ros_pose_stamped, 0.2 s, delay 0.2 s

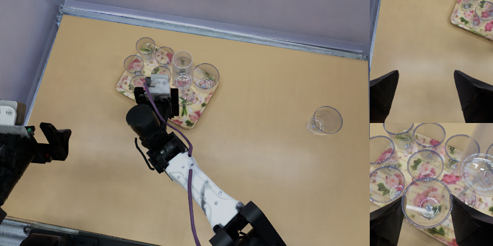R 478 100 95, 94 12 -32, 13 -99 0, 62. L 299 327 209, 85 8 -52, 9 -100 0, 82. Camera 234 -11 757, 24 4 -97, 16 -99 0
right_pose: {position: {x: 0.4777, y: 0.1000, z: 0.0946}, orientation: {x: -0.812, y: -0.050, z: -0.580, w: 0.038}}
right_gripper: {position: 0.0624}
left_pose: {position: {x: 0.2990, y: 0.3267, z: 0.2085}, orientation: {x: -0.870, y: -0.038, z: -0.492, w: 0.022}}
left_gripper: {position: 0.0823}

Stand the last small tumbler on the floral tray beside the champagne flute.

right_pose: {position: {x: 0.4753, y: 0.0971, z: 0.0700}, orientation: {x: -0.813, y: -0.055, z: -0.579, w: 0.035}}
right_gripper: {position: 0.0447}
left_pose: {position: {x: 0.2990, y: 0.3267, z: 0.2085}, orientation: {x: -0.870, y: -0.038, z: -0.491, w: 0.022}}
left_gripper: {position: 0.0832}
